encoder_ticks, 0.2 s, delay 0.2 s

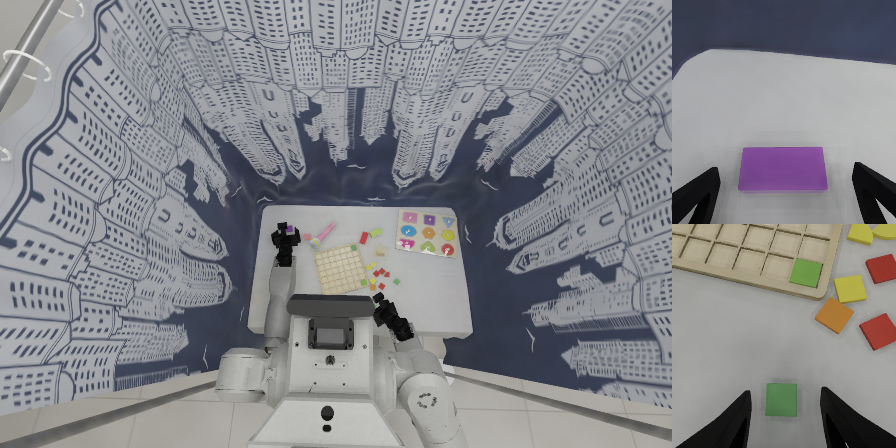R joints 50 -23 3 132 1 -39 20, 240 -173 47, 51 38 -77, 54 -84 -6, 43. L joints -9 2 -1 -99 9 32 -13, 586 251 31, 83 14 -54, 17 -99 0, 84. Camera 77 -16 1393, 37 2 -93, 3 -100 -1
2618,1789,2081,3555,2054,1599,2275,43,1951,2072,2037,925,2146,2410,1904,84

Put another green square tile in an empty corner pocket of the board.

2628,1805,2087,3548,2059,1614,2260,45,1955,2083,2032,920,2158,2395,1894,85
